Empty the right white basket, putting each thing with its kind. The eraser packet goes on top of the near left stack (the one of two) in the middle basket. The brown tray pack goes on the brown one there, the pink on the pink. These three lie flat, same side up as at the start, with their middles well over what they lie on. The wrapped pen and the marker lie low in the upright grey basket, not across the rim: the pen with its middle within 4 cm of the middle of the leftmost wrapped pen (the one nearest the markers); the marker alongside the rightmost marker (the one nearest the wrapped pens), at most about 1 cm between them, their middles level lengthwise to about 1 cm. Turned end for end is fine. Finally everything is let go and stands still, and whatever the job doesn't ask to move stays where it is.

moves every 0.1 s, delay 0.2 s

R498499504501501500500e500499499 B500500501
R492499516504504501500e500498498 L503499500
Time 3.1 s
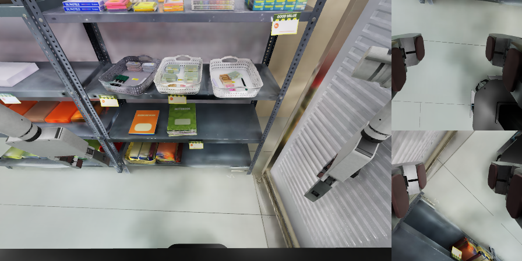C546 R612656321499600500425499434101e566492281 L390653345502596528600497502102e348615289 E500547

R486497530508509503500e502495495 L503499501
R481493543512513505500e504493492 L503499501
R476487554515518507500e505490489 L502499500
R474479564517522509500e506488486 L502499500
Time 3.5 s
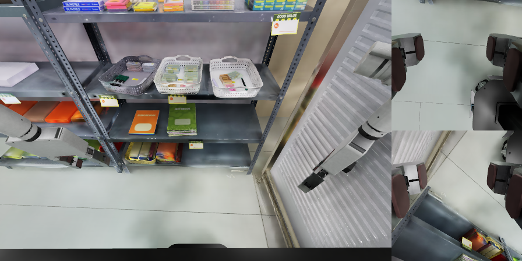C546 R607654333496599512416503446100e567489278 L390653345502596528600497502102e348615289 E500547

R474470571519526511500e507487483
R477460575520530514500e508485480
R480449575521532517500e509485478
R486440571521535520500e510485475
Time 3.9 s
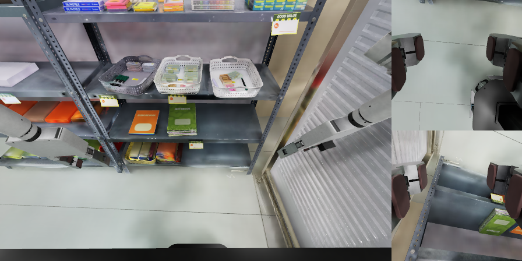C546 R597641364491590543401496486100e571484271 L390653345502596528600497502102e348615289 E500547

R493432564520537524500e511485473
R499428555520538527500e511485472
R506427544519539530500e512486470
R511430530517538533500e512487468
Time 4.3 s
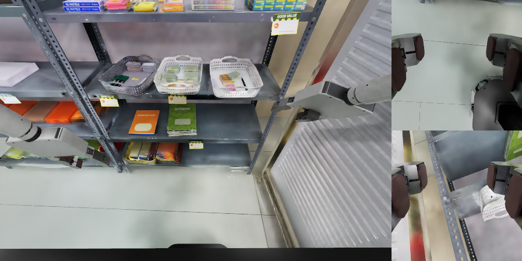C546 R595612392496568573417457536100e575478260 L390653345502596528600497502102e348615289 E500547

R515436517515537535500e512489467
R516445504514536536500e512490467
R513455494512534536500e512492466
R511466484510533537500e513494467
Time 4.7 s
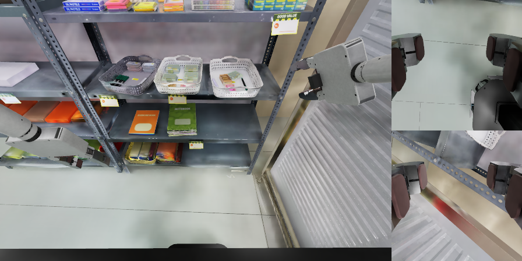C546 R603584400512551585483417553100e581473246 L390653345502596528600497502102e348615289 E500547

R505476477509531537500e510496468
R497484473507527534500e511497469
R492492469504525533500e511498470
R487498468503522531500e510499473
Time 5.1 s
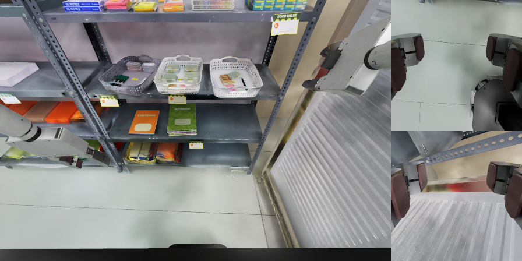C546 R607575389525552582554423532100e586470232 L390653345502596528600497502102e348615289 E500547

R483501469502520528500e509500476
R480503471500516524500e507501479
R479503475500513520500e506501482
R483503479500511515500e505501487
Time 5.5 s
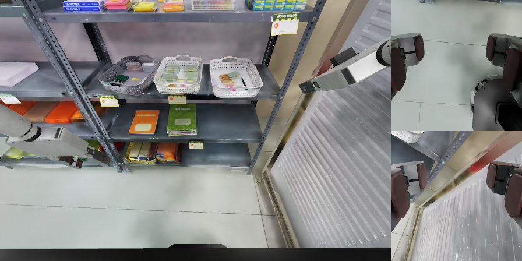C546 R601576375525561575589455507101e591470221 L390653345502596528600497502102e348615289 E500547

R485503485499507510500e503501491
R490501492500503506500e502501494
R496499499e501500497
R498499501
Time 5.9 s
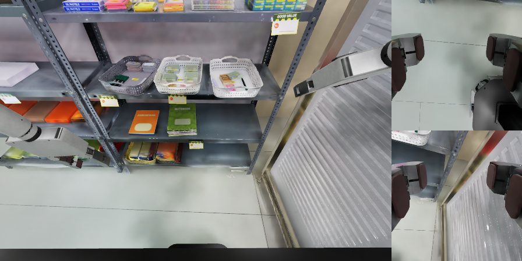C546 R595577367523566571596472496100e593471216 L390653345502596528600497502102e348615289 E500547

R498499501
R498499501
R499499501
B502504502
B505509505
B507513506
B509516507
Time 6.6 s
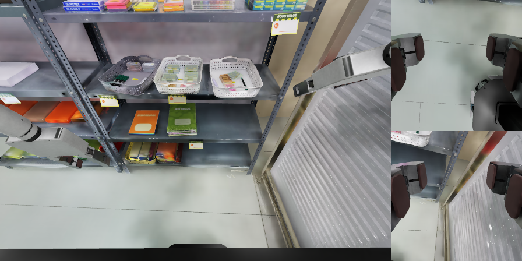C546 R595577367522566571596472496100e592471216 L389653345502596528600497502102e347615289 E500547

B510517508
B510517508
B510517508
B510517508
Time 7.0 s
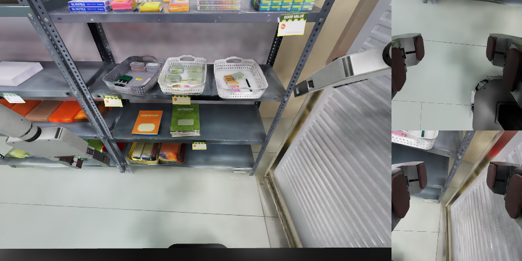C546 R596574370523566571596472495100e592468219 L391650350502596528600497501102e349611294 E500547

B510517508
B510517509
B510517509
B509517509
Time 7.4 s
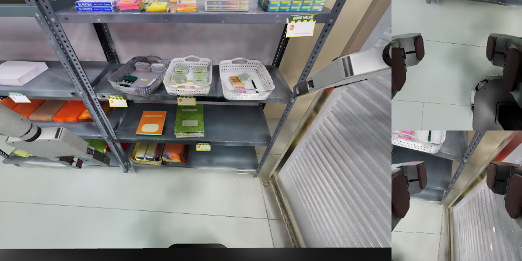C547 R593575372523566571596472495100e589468220 L388651352502596528600497501102e345612296 E500547

B509517509
B509517508
B510517508
B510517508
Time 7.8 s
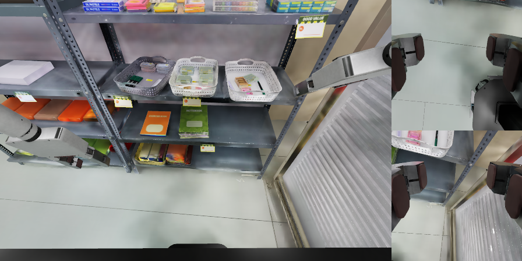C547 R595575370521566572596472497100e595469219 L390652345502596528600497503102e349613289 E500547

B510517508
B510517509
B510517509
B510517509
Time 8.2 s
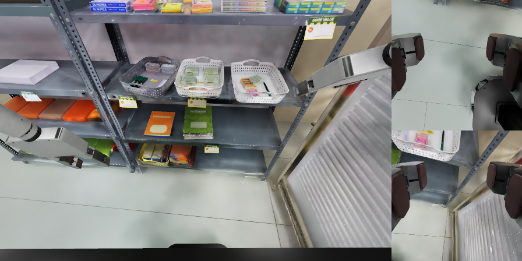C546 R593574368523566571596472495100e590468217 L388650348502596528600497501102e346612292 E500547

B510517509
B510517508
B510517508
B510517508
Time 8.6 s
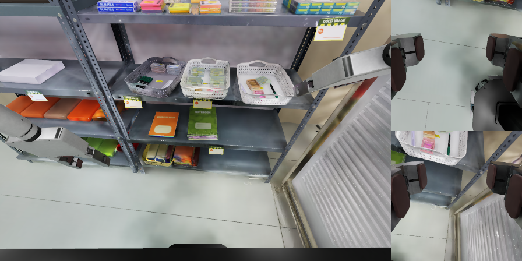C546 R594575371522566572596472496100e593468219 L389651347502596528600497503102e348612291 E500547

B510517508
B510517508
B510517509
B510517509
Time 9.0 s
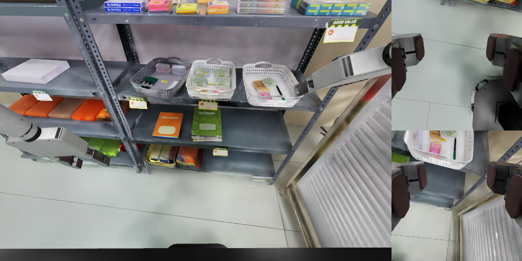C546 R596576370522566571596472496100e594470219 L391652348502596528600497502102e350613292 E500547

B510517509
B510517509
B510517508
B510517508
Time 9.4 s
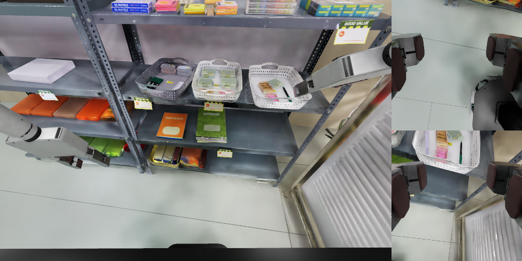C546 R593575369523566571596472495101e589468218 L387651349502596528600497501102e345612293 E500547

B510517508
B510517508
B510517509
B510517509
